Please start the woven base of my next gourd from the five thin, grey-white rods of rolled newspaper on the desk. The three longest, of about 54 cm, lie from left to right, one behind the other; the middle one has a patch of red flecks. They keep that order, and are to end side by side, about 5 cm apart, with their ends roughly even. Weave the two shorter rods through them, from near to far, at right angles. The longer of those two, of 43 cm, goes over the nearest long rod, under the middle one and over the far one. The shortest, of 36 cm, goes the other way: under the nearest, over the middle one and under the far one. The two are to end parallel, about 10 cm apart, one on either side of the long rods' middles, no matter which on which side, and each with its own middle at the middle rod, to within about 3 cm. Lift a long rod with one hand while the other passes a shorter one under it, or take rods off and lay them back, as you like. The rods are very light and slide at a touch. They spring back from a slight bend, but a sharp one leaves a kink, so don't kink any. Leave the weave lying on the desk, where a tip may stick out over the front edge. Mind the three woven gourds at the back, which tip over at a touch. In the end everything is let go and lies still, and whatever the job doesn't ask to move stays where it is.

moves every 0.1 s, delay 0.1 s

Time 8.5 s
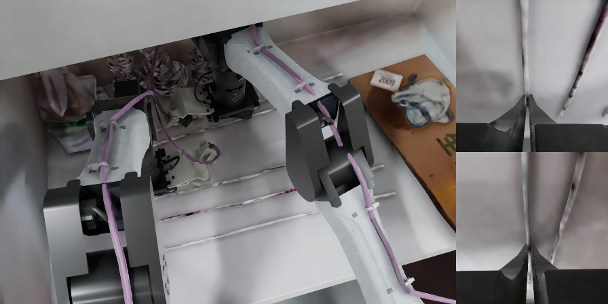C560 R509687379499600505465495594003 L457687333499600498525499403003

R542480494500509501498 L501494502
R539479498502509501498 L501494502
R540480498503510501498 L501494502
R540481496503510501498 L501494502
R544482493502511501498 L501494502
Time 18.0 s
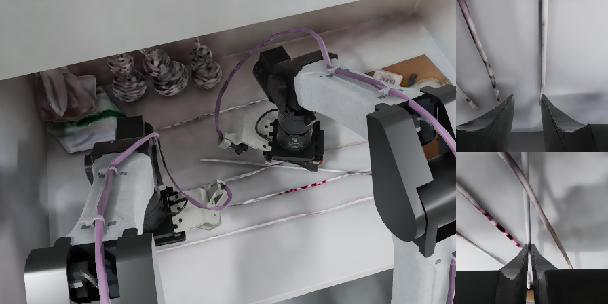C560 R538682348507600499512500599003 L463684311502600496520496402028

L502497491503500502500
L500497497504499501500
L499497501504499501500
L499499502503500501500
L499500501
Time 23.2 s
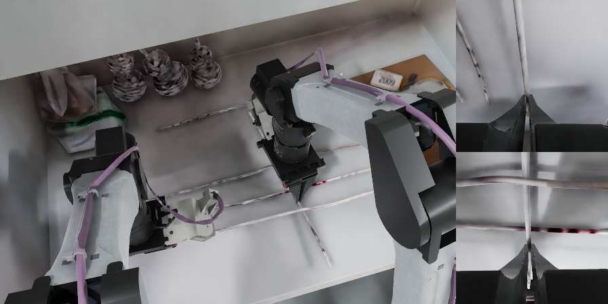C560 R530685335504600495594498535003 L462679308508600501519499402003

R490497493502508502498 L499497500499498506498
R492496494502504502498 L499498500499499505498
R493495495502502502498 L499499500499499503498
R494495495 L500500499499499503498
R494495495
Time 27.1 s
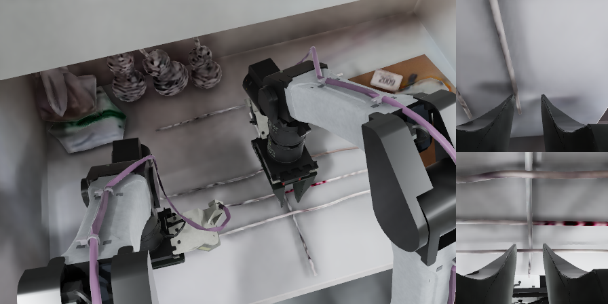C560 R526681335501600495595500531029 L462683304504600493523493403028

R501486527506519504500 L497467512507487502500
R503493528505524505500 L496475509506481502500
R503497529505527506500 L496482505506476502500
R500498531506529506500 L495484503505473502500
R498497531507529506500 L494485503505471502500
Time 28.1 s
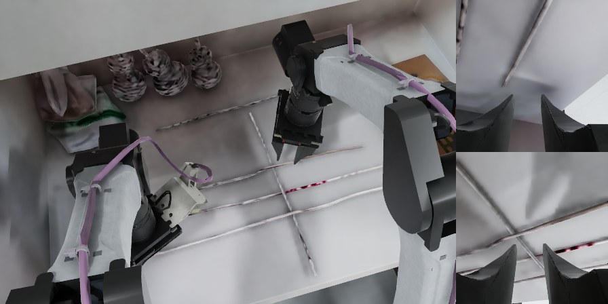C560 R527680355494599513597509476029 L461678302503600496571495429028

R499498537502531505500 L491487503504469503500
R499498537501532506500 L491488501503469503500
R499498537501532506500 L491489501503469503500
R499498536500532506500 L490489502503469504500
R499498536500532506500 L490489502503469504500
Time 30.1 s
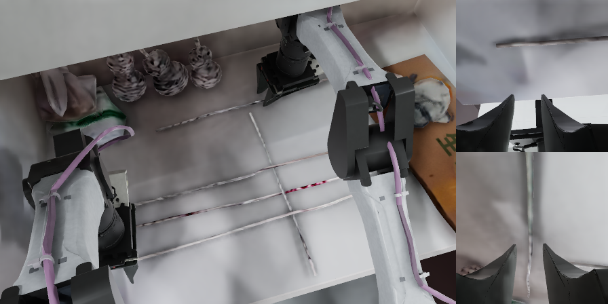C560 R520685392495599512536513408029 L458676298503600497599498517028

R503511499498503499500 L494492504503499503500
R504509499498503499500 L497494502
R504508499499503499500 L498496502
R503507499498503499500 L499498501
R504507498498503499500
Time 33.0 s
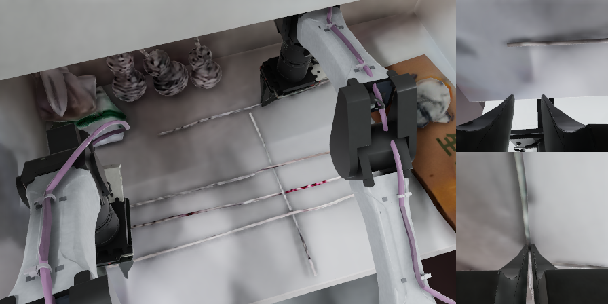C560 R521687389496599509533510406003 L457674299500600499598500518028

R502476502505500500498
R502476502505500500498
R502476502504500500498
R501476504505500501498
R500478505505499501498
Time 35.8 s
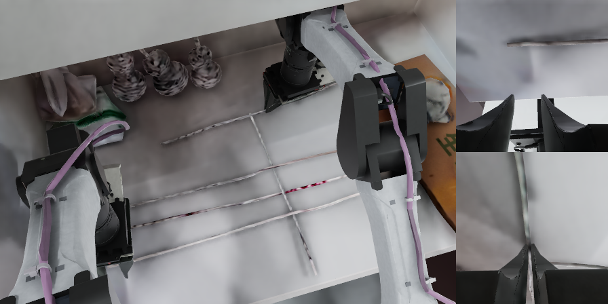C560 R523686382497600506540507409003 L457674299500600499598500518028

R487480472503482500498
R486482468503480499498
R487482471503482499498
R482481471504479500498
R480482470504476500498
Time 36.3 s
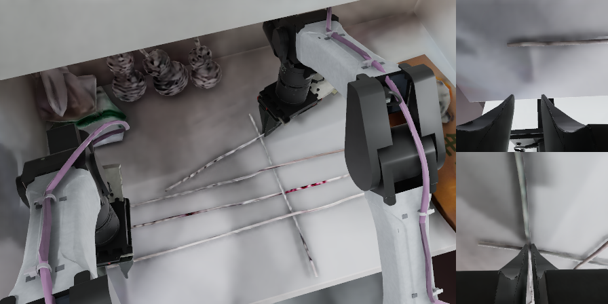C560 R520685369497600503559504419003 L457674299500600499598500518028

R475483470503473500498
R471483474503472500498
R469483476502472501498
R470484475502472501498
R470484475502472501498
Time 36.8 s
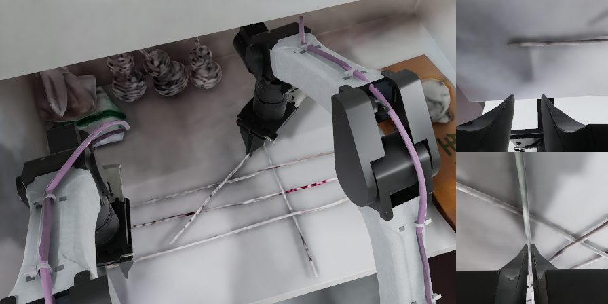C560 R510685357498600500583502444003 L457674299500600499598500518028

R470484474501472501498
R470483474501472501498
R469483476502472502498
R468484478502472502498
R467484478502472502498
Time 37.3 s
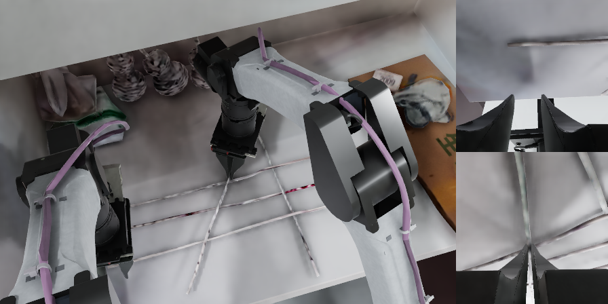C560 R500684345501600496597499476003 L457674299500600499598500518028

R466485480502472502498
R466488480502472502498
R471495482501476501498
R476502484500479500498
R484509490500486500498
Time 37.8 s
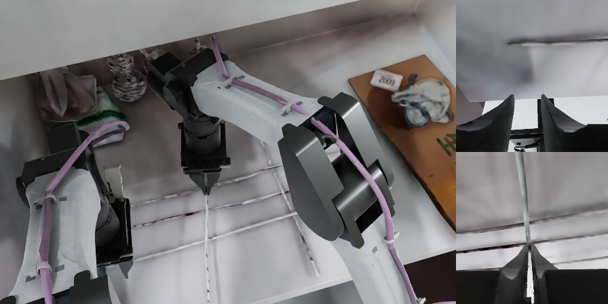C560 R490682336501600497600499507003 L457674298500600499598500518028

R489512496501491501498
R493511499501495501498
R496511498501497500498
R498509496
R498506496
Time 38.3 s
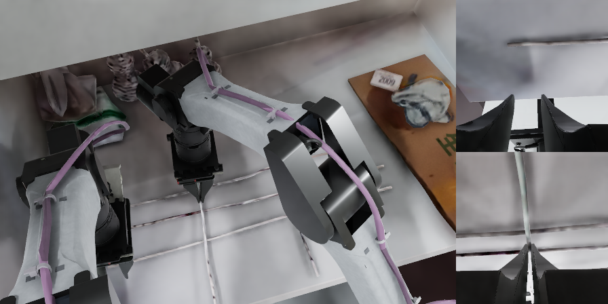C560 R488686335501600497599499516003 L457674298500600499598500518028

R497503497
R497503497
R497503497500499500527
R498502498500499500527
R499502499500499499519
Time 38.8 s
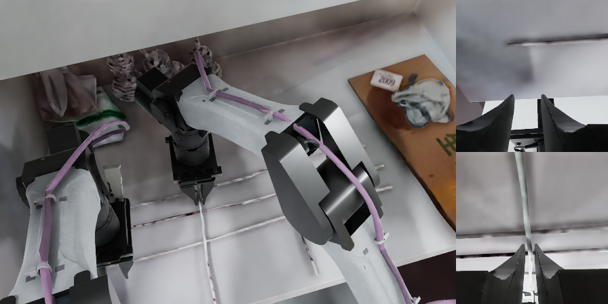C560 R487686334501600497599499517028 L457674298500600499598500518028

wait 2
R500498502
R500494500
R500490499
R502482497501501501500
R502474496501502501500
R508471497502507501500
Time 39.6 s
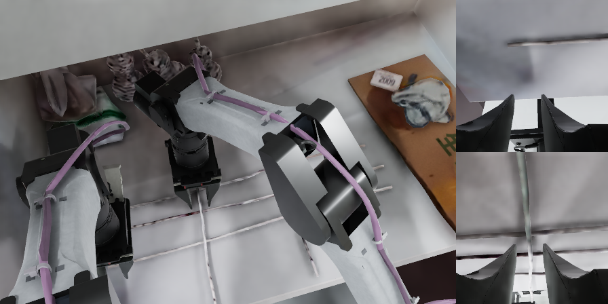C560 R487687333503600495598498517029 L457674298500600499598500518028

R512468500503513503500
R519471504504520503500 L503501501
R525477508504526503500 L507501502
R530483512504531502500 L514502505
R531486513504532502500 L521503507
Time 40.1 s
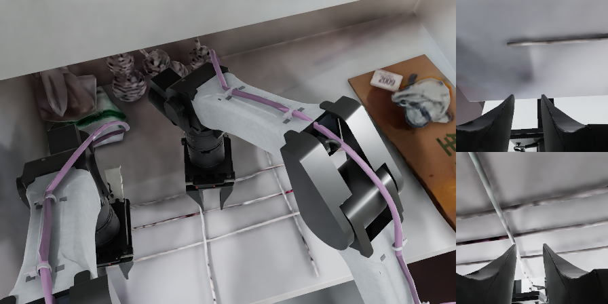C560 R496683331504600494600496499029 L457674298500600499598500518028

R529486512504532502500 L527504509500500500500
R529485511505532502500 L529505510
R529485512505532502500 L529506511500499500500
R530485512505533502500 L529507511
R531486512505533502500 L529508512499499499500
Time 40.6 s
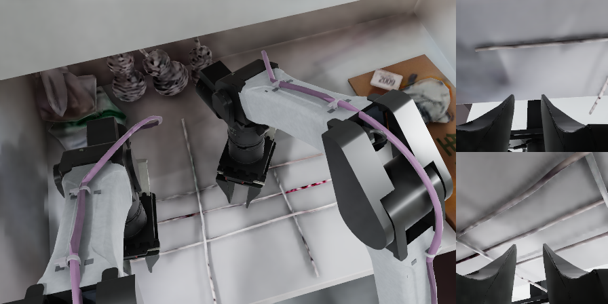C560 R508683333502600494593496463029 L468675302500600500599500515028

R531487512504533501500 L529509512
R530487512504532501500 L529510514
R530488512505532501500 L529509516500499500500
R531488512505532501500 L529508519
R532488512505532501500 L530506520
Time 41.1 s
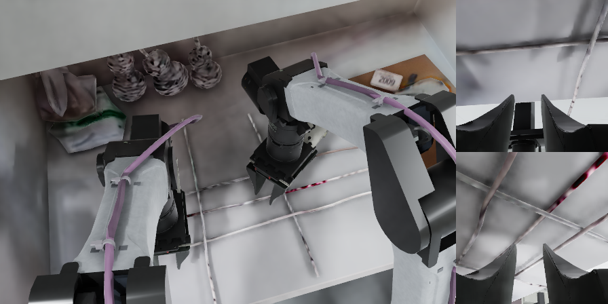C560 R519683335501600494576495435029 L478677303500600497599500514028

R532489512504532500500 L529506520
R532489511504532500500 L529506519
R531490512504531500500 L524507517501499500500
R529490511505530500500 L519508515
R521490510505523500500 L513507513
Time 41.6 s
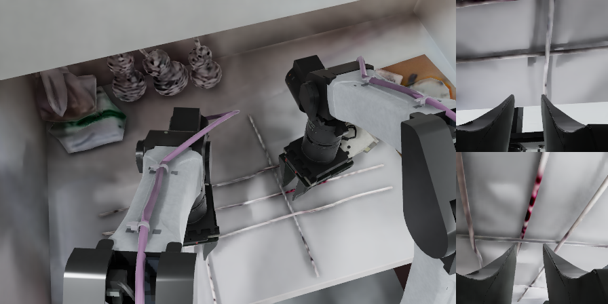C560 R532683338501600495545495411029 L488679307500600498599501513028

R514496508504518500500 L509511512
R510500508504515500500 L507515511
R509500506503513500500 L506515509
R507501505503510500500 L505515504
R505501505503507500500 L505516502
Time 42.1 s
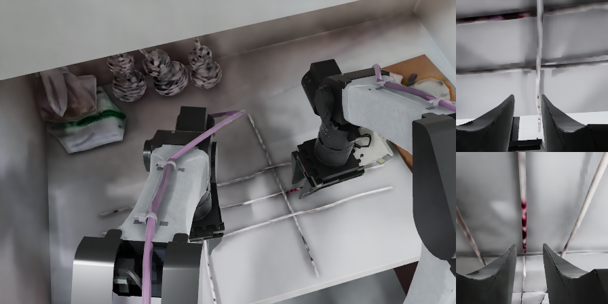C560 R534685339500600496532496405029 L489681310500600501599500514028

R505502504502506500500 L505518500
R504503503502505500500 L505519498497500500500
R504503503502505500500 L505517497497500500500
R504503502501505499500 L505516498497500500500
R504504502500505499500 L505516498497500500500
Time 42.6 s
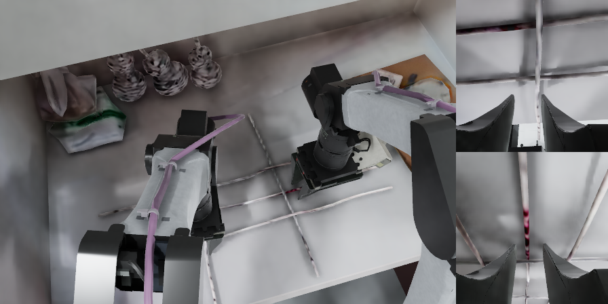C560 R534687340500600498530498405029 L489684311500600501599500514028

R504503502500505499500 L505514498497500500500
R505503502500505499500 L505512497497500500500
R505503502500504499500 L505511498
R505503502500504499500 L505511498
R504503502500504499500 L505510498
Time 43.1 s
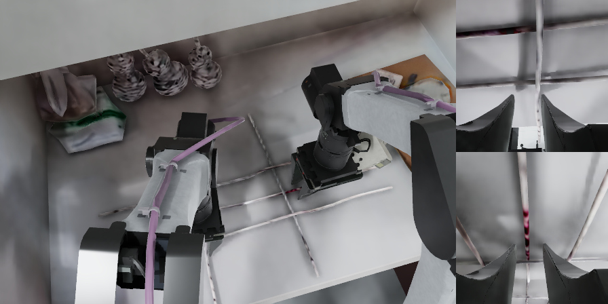C560 R534687340500600498530498405029 L489685311500600501599500514028

R504503502500504499500 L505510498
R504503502500504499500 L504508498
R504503501500504499500 L502505499
R505503501500504499500 L501502500
R505503501500503499500 L501502500
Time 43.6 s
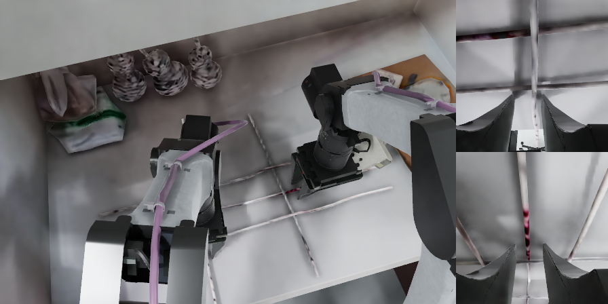C560 R534687340499600498529498404029 L490687310500600499599500514028

R504503501500503499471 L501502500499499500471
R505503501500503499471 L501502500499499500471
R505502499500503499488 L499502500499500500488
R505502500500503499500 L498502500
R505502499500503499500 L499502500
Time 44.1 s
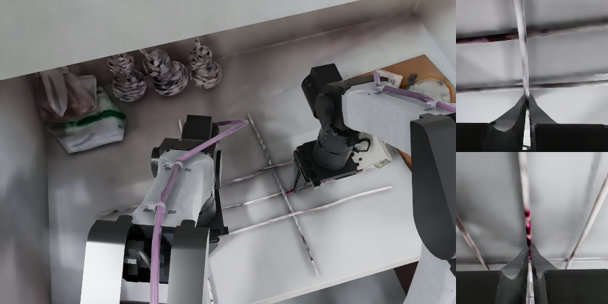C560 R534687340499600499529499404003 L490687310501600499599499514003

R505502500500503499500 L499502500
R505500499500503499498 L499498501
R505498500500503499498 L499494500
R505497500500503499498 L499484501500499501498
R505495500500503499498 L499475501
R505495500500503499498 L499472501503494500498
R505495501500503499498 L499471500506490500498
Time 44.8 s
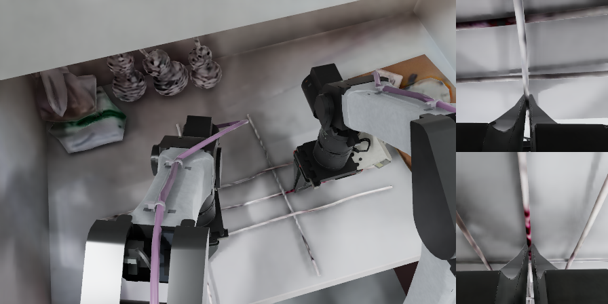C560 R534687340499600499529499404003 L490685307500600493599501515003

R505495502501503499498 L499474493507483500498
R505495502501503499498 L499478485506478501498
R505495502501503499498 L499485477504474501498
R505495502501503499498 L498489475503471500498
R505495502501503499498 L497490476504470500498
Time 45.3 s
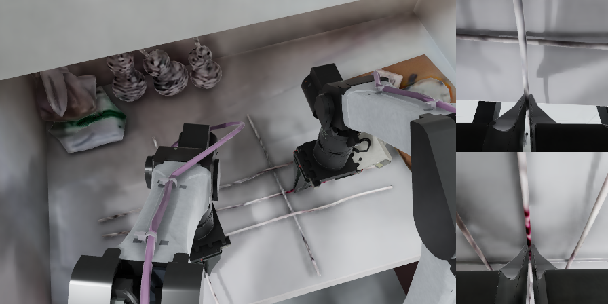C560 R534687340499600499529499404003 L491681298500600494592502538003

R505495502 L497490479505470500498
R504495502 L498490479505470500498
R503495502 L498491479504470500498
R501496502 L498492480504471500498
R500496502 L499493482504473500498
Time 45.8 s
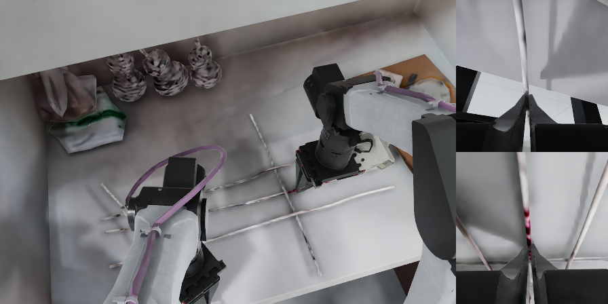C560 R535687340501600499527499404003 L490680287501600494573503568003

R499497501 L499493489504480500498
R498495501 L499493494504484500498
R497493500500499502498 L499494495504487500498
R495490501500498503498 L498494497504491500498
R494488504500497504498 L498493500504494500498
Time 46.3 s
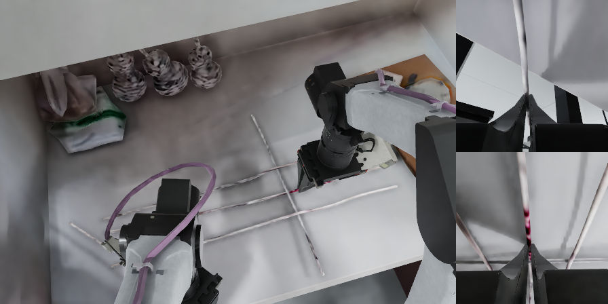C560 R536686339501600498526498404003 L491680283501600495560504580003

R493487506501497504498 L498494502504496499498
R491486507502496505498 L498494501503497499498
R490487505501496508498 L498494501503498500498
R490487506500496510498 L499494502504498499498
R490490505500496512498 L499495501503499500498
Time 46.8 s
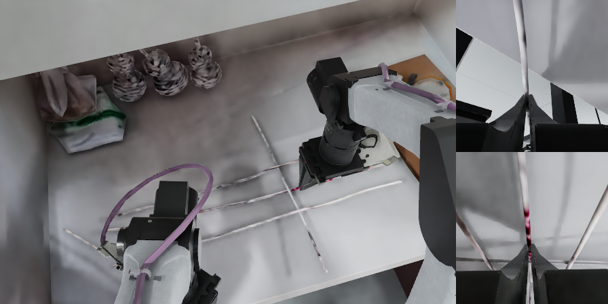C560 R536682339500600496527497404003 L491679283501600497557502582003

R490493505499496513498 L499497500
R489495503499496512498
R489496504499496511498
R489497503500496509498
R490498503500496507498
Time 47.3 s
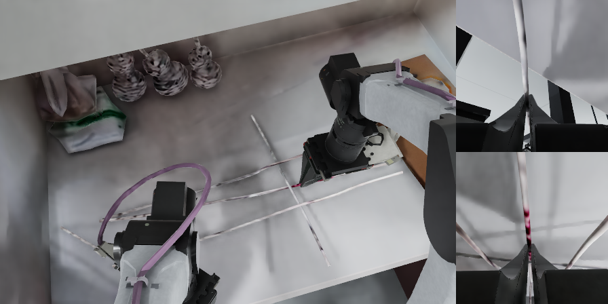C560 R536681340491599495527498404003 L490679283501600499556501583003

R491499503500496506498
R492499503500497505498
R494500503500498504498
R496502502
R498503500
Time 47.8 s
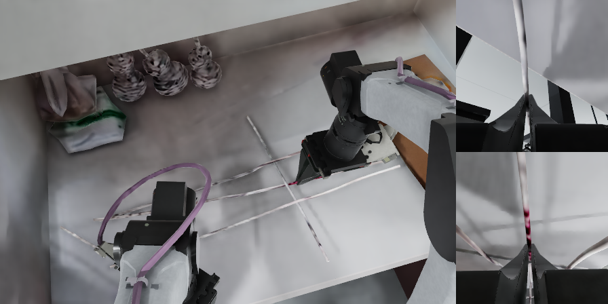C560 R534680340486599495530499405003 L490679283501600499556501583003

R499502500
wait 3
L501500504500503500498
L502500508500505500498
L505500517500512500498
L508500527500518500498
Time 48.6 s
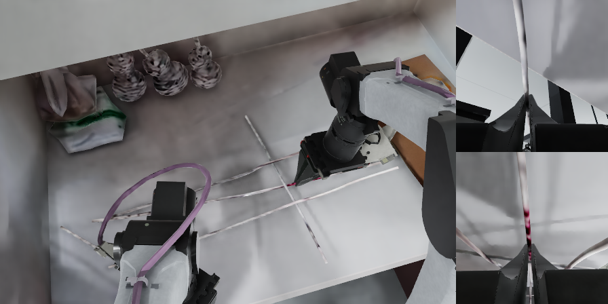C560 R533680340486599494530499405003 L490679284501600498558501582003

L510499535500524500498
L512499538501527500498
L513499538501529500498
L513499537501530500498
L513500537500530500498
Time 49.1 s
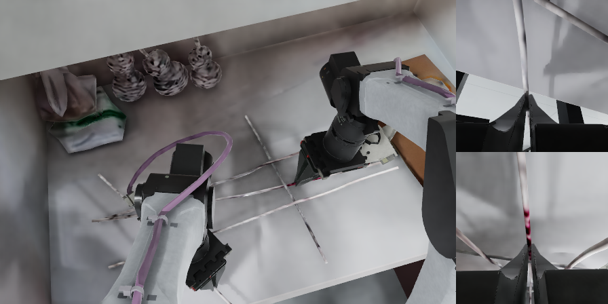C560 R533680340486599494530499405003 L494678298501600499578500562003

L512501536500530500498
L515502533500529500498
L518502530500527500498
L524502525500523500498
L528503521500520500498
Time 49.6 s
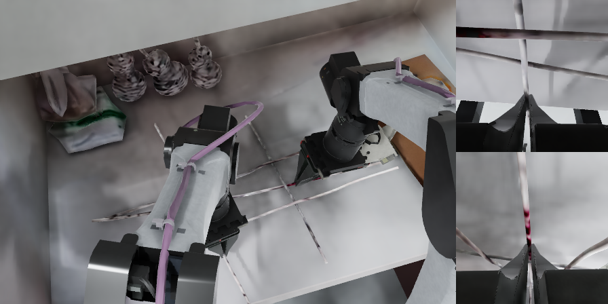C560 R533680340486599494530499405003 L499678310501600499594500535003

L525503514499515500498
L520503511499511500498
R500501500 L512505507500507500498
R500502500 L509506506500505500498
R500505500500500499498 L506509504500504500498
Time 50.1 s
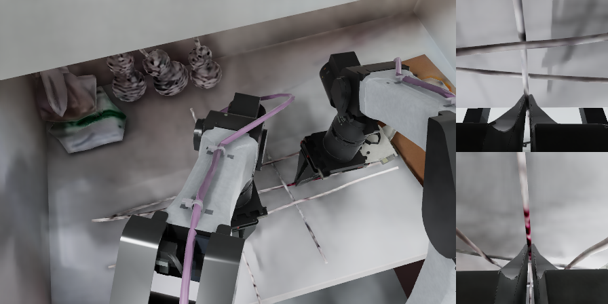C560 R533681340486599494530499405003 L505678313500600498597500525003

R500508500 L506512504499504500498
R500509500500500498498 L506515503499504500498
R501511497 L505518501498503501498
R502510496 L505517500498503501498
R502510495 L504516497497503501498
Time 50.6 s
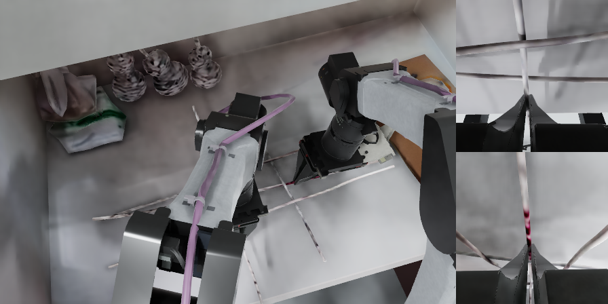C560 R533682342486599496530500405003 L505680315501600500597499525003

R503509493499500497498 L504514496497503501498
R503508492498500497498 L504512496498503501498
R503508491498500497498 L504511497498503501498
R503507492498500497498 L504510496497503501498
R502507491498500497498 L504509497498503501498
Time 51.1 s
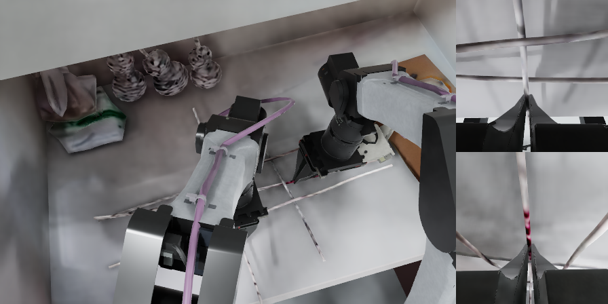C560 R534683342487599496530500405003 L506682315501600499597499524003

R501505494 L503508498498503501498
R500503496499500499527 L501505499499502500527
R499501498500500500527 L500502500499501500527
R499500499500500500519 L500501500500501500519
hold
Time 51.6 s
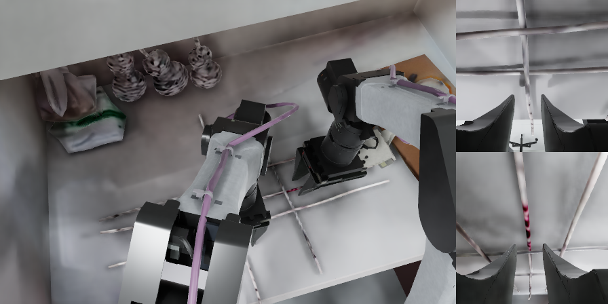C560 R534685340488599494529498404029 L506684314500600497598500522028

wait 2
R500495501 L500496500
R500491500 L500493500
R503481501 L496484499
R506472501 L493476499
R513467503504500501500 L482470498
